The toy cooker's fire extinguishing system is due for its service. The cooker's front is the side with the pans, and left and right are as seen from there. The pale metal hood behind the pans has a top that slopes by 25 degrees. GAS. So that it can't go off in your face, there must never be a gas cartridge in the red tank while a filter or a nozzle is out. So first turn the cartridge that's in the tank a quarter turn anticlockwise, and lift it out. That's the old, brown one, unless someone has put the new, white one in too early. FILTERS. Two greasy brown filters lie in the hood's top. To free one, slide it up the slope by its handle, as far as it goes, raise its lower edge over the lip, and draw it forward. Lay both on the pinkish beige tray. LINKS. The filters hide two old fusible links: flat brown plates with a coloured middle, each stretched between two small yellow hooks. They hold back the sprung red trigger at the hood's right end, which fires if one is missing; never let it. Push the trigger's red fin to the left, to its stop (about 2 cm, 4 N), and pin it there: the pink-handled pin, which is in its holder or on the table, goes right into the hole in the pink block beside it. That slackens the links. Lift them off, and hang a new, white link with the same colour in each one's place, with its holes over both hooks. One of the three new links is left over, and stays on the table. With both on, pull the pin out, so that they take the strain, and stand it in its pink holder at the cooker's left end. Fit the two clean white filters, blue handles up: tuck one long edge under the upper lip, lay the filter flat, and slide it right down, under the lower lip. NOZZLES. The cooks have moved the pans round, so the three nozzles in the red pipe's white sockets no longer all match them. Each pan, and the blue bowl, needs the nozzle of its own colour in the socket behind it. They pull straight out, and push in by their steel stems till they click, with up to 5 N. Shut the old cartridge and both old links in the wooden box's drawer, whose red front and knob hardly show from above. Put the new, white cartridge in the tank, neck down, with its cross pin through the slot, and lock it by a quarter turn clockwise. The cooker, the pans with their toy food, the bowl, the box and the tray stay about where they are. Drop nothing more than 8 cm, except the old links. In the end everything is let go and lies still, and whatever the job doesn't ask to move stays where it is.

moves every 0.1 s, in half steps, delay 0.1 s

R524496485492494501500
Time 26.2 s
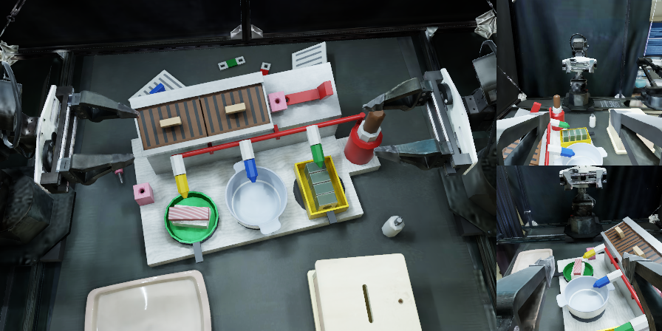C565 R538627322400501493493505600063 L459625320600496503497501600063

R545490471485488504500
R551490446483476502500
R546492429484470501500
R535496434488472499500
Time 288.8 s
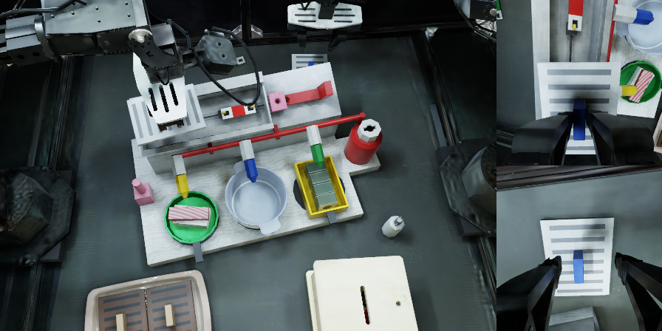C565 R535691410500599511600500496050 L463649342499600509471491595012

R485488506506500499500 L506528485503506500490
R487488508506502499500 L503520490
R486488509506502502500 L502516494502502501490
R486488509505502504500 L500518497
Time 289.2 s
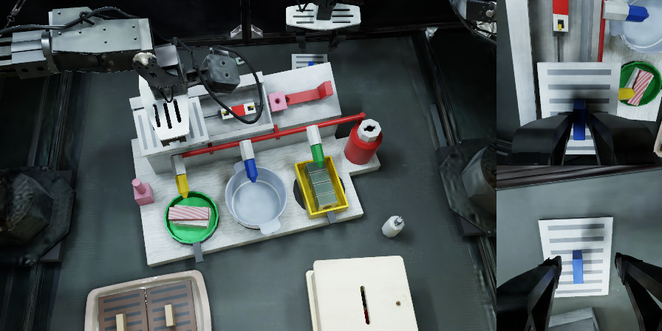C565 R535691410502599511600498496050 L464653340500600510474490596012

R486486509506500505500 L500518500500502500490
R484486511506500505500 L500518500
R486486509506500505500 L501518498502504501490
R487486508505500504500 L500516497
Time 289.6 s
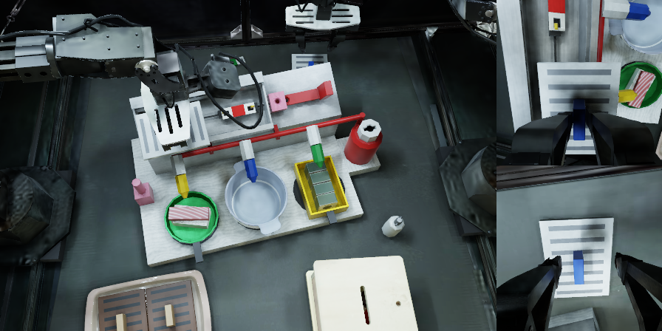C565 R534691410502599512600498496050 L464656340500600510475490596012

R487486508505500504500 L500512497
R488486509505500504500 L500506500
R488486509505500504500
R488486509505500504500
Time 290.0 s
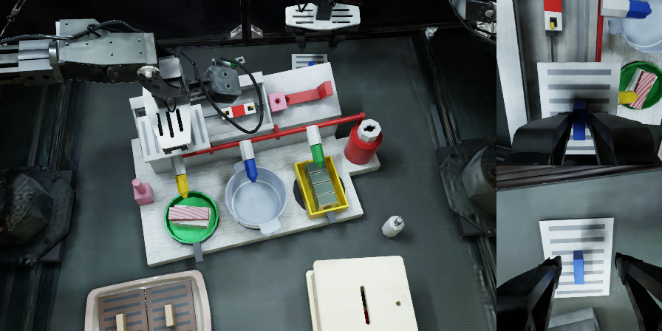C565 R534691410502599512600498496050 L464657340499599510476490597012

R487486510506502502500
R487486510506500505500
R486486509505500504500
R487484508505500504500
R487486508505500504500
R487486510506500505500
R486486509506500505500
R487486508505500504500
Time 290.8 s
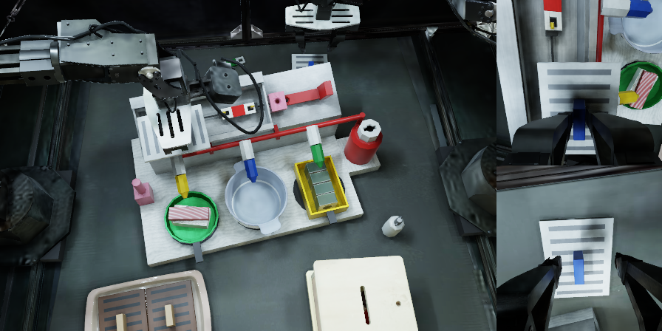C565 R534691410502599512600499496050 L464657340499599510476490597012

R490488507
R487486508505502504500
R488486509505500504500
R488486509505500504500
R488486509505500504500 L501504498
R488486509506500505500 L504508501501500498490
R488486509506500502500 L504506501
R488484509506500502500 L501506498
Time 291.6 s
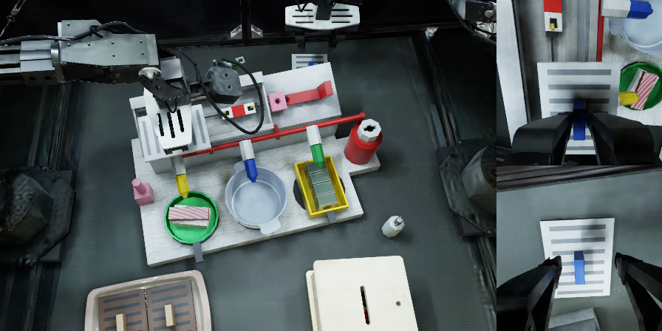C565 R534691410502599512600499496050 L464658340500599511476489597012

R488486509505500504500 L501504498
R486486509506500505500 L500504497
R486486509506500505500 L500504497
R486486509505500504500 L500504497
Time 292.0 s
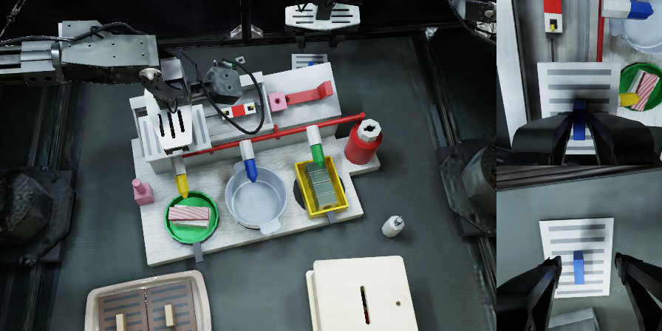C565 R534691410502599512600498496050 L464658340500599511477489597012

R487486508505500504500 L501502498
R488486506505500504500 L500502497
R488486509506502505500
R486486509506500505500
R487488508505500504500
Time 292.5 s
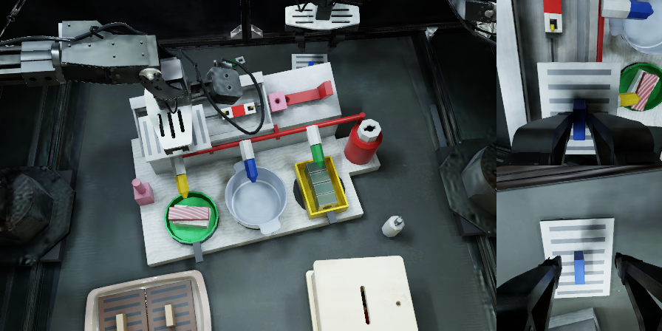C565 R534691411502599512600499496050 L464658340500599511477489597012

R490486507 L501502498
R490486507505500504500
R488486509505502504500
R488486509505500504500
R488486509505500504500 L498502506
R488486509505500504500 L495504516
R488486509506500502500 L495504524
R488486509505500504500 L493502530
R487486508505500504500 L491502531
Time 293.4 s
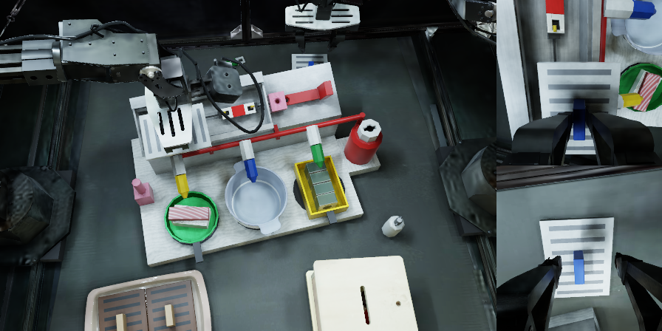C565 R534691410502599511600498496050 L464658342500599511477489597012

R488486509506500505500 L493502530501500498490
R487486510506500505500 L493500530506498499490
R488488509505500504500 L491498531509496502490
R490488507 L490494530512496501490
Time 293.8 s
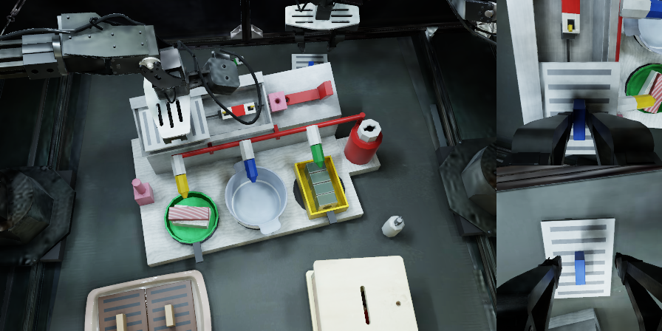C565 R534691410502599512600499496050 L463659346500599512477488597012

R490486507505500504500 L488494539515496504490
R488486509505500504500 L488498536519496505490
R488486509506500502500 L488504529524496505490
R490486507505500504500 L490508520524496505490
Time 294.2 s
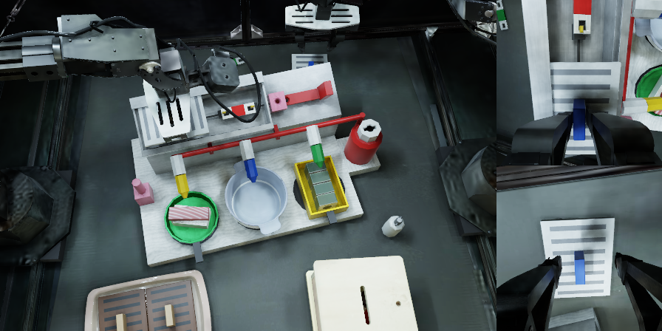C565 R534691410502599511600498496050 L463658349498598522477479595012

R488486509505500504500 L490510517522496507490
R488486509505500504500 L491512518522496507490
R488486509505500504500 L491510518524496508490
R488488509506500502500 L491508518515496506490
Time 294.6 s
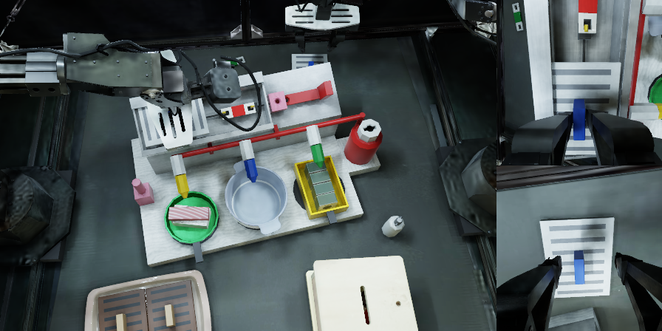C565 R534691410502599511600498496049 L463660349496594534477466591012

R488486509506500502500 L491506518509498504490
R487486510506500505500 L496508505503498502490
R486486509506500505500 L499510494500500503490
R487486508505500504500 L502512484499502502490
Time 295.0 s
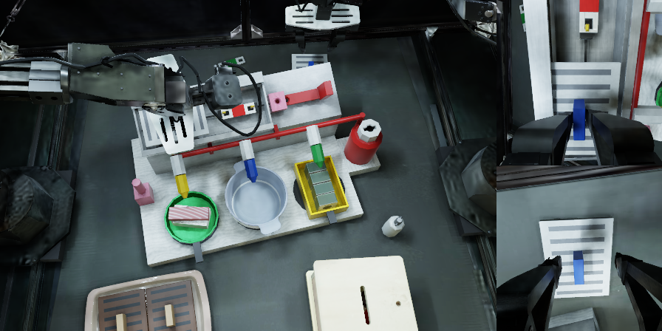C565 R534691411502599512600498496049 L463660349495593537478463590012

R490488507 L507514475
R490486507 L500518480500502503490
R487488508505500504500 L496518489503500502490
R486486509506502505500 L490522490503500502490
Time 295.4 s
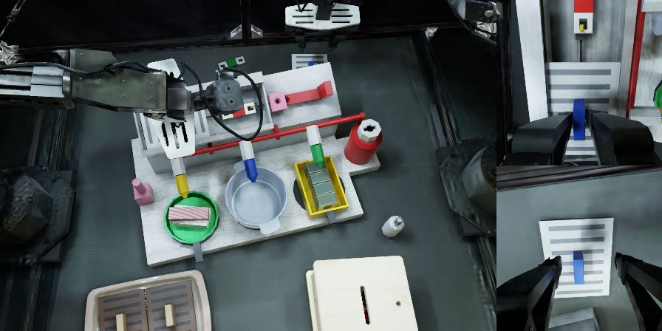C565 R534691410502599511600498496049 L463661348495592539479461590012

R486486509506500505500 L489524494505498504490
R487486508505500504500 L488522496
R488486506505500504500 L488522496
R490486507505500504500 L491518488496500505490
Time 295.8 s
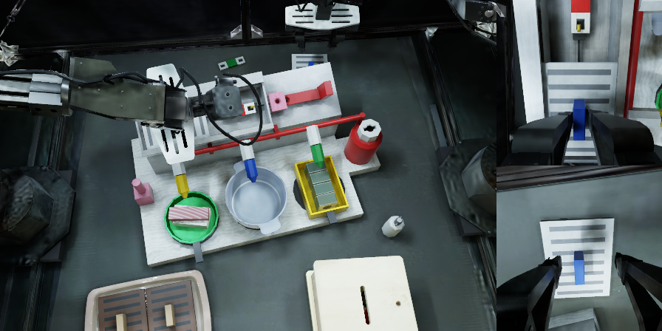C565 R534691410502599511600498496049 L463661347496591542479458588012

R488486509505500504500 L495518484496500505490
R487486508505500504500 L497518478495502504490
R488486509506500505500 L499516472495504504490
R488486509506500505500 L499518472494504505490
R488486509505500504500 L499516472495504504490
R490486507 L499518472495504504490
R490486507 L497514478496502505490
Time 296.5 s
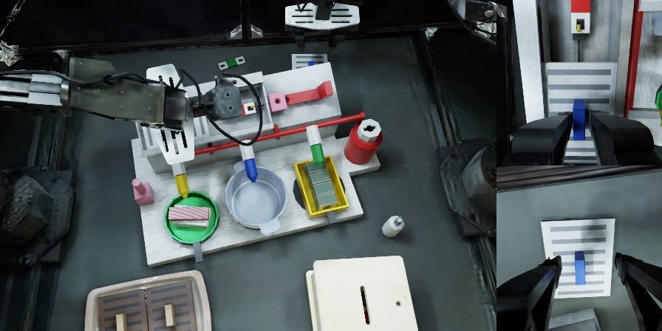C565 R534691410502599512600499496049 L463661347496591542479458588012

R488486509506500502500 L495512481496500505490
R488486509506500502500 L492508487496500505490
R490486507505500504500 L493506490496498505490
R488486509505500504500 L490504493496498505490
R487486508505500504500 L490506493496498505490
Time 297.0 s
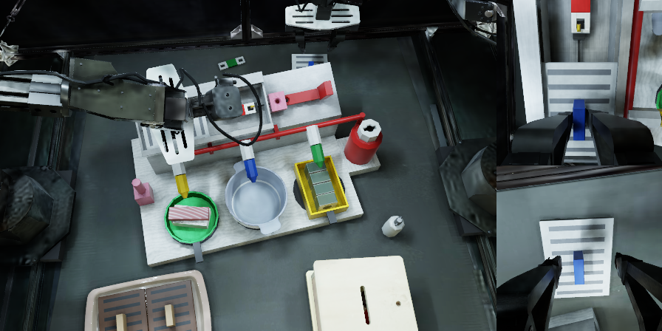C565 R534691410502599511600498496049 L463661347496591542479458588012

R488486509506500505500 L492506491
R487486510506502505500 L493504492
R487488508505500504500 L493504492
R491488508 L493506492
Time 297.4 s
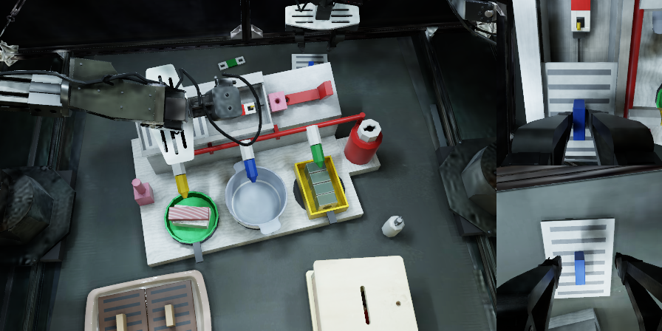C565 R534691410502599512600499496049 L463661347496591542479458588012

R491486508505500504500 L493506492
R488486509505500504500 L495506494
R488488509505500504500 L493506492
R488486509505500504500 L492506494
R488486509505500504500 L495506494
R488486509506500502500 L495504494
R488486509505500504500 L495504494
R488486509506500505500 L492506494
R487486510506500505500 L493506492
R488486509505500504500 L493506492
R490486507 L495504494
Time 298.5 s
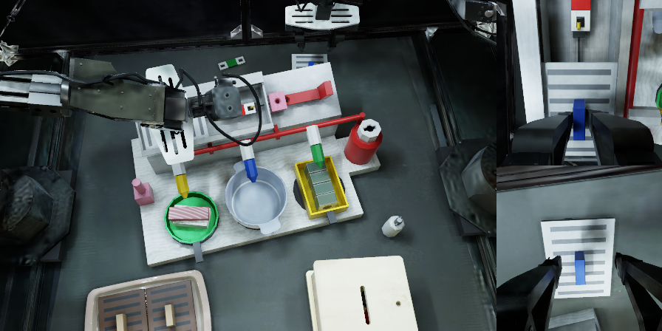C565 R534691410502599511600499496049 L462661347495591542479458588012

R490486507505500504500 L495504494
R490486507505500504500 L495504494
R488486509505500504500 L493506492
R488486509506500502500 L490502490
R488486509506500505500 L486500489
R487486510506500505500 L484500488
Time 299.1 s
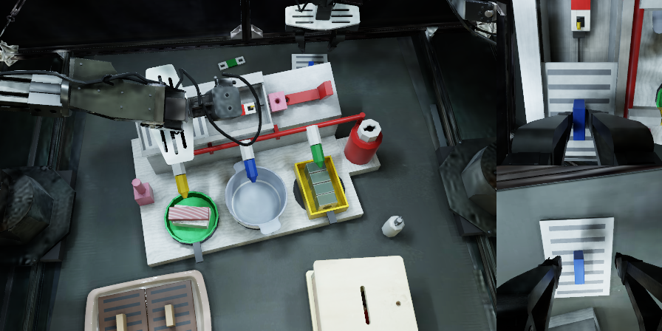C565 R534691410502599512600498496049 L462661347495591542479458588012

R487488508505500504500 L484500488
R490486507 L486504489
R490486507 L488504489
R487486508505500504500 L493504490
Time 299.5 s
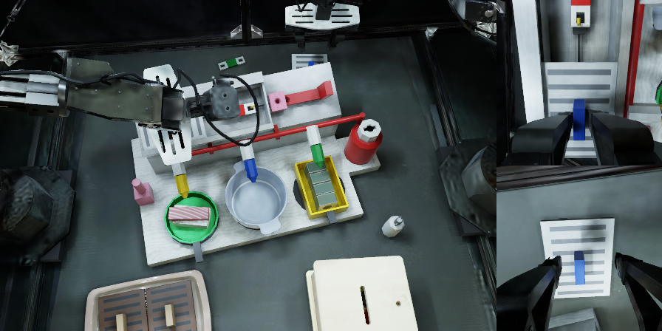C565 R534691410502599512600498496049 L461661347495591541479458589012

R490486507505500504500 L496506492
R488486509505500504500 L497506490
R488486509505500504500 L496506492
R488486509506500502500 L496504492
R488488509505500504500 L496506489
R488486509505500504500 L494506491
R487486510506500505500 L496506492
R488486509505500504500 L494506491
R488486509506500505500 L494506491
R488488509505502504500 L494506491
R488488509506500502500 L494506491
R490486507506500502500 L494506491
R488486509505500504500 L496506492
R490486507505500504500 L496504492
R490488507505500504500 L496506492
R481490498506500505500 L496506492498498503517
R475490486508500506500 L496506492498498503517
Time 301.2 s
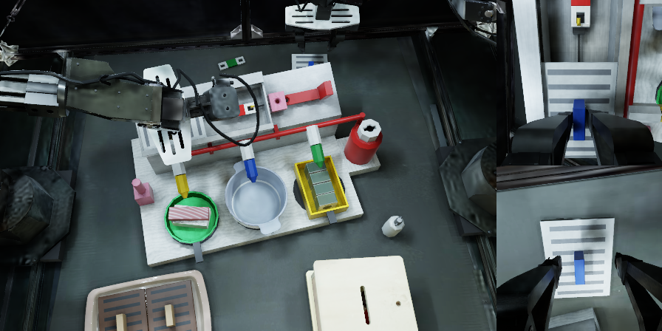C565 R534691410502599512600499496049 L461661347495591541479459589014

R475500483509500504500 L496506492498500503514
R479504484509498504500 L498502496
R486506482506500505500 L498486493
R493510480506500505500 L500472487
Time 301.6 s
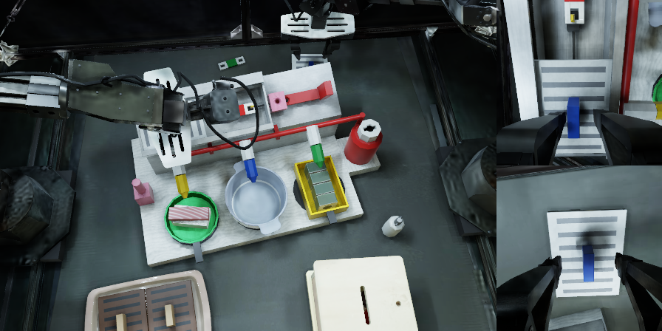C565 R532694407501599513600499497049 L461662345493591540480459589028

R492512484506500505500 L503458482
R490510490506500505500 L509450482
R490512497505500504500 L508444473495506496500
R492514501 L506442462488512496500
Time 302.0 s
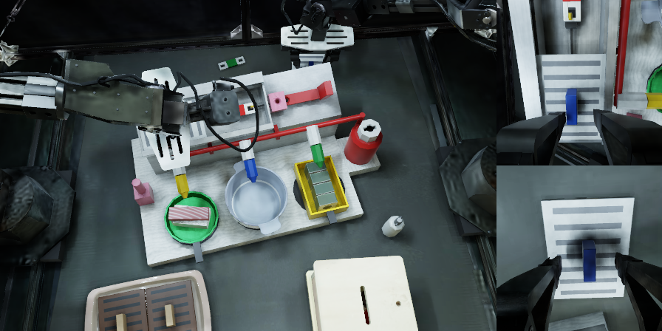C565 R531698404500599514600500497049 L461656342492592539481460590029

R492510501503500502460 L502442444482516494500
R494504501504500501460 L498448433479520494500
R494500501504502501465 L498458440481516495500
R493498500503502502484 L497462435481518495500
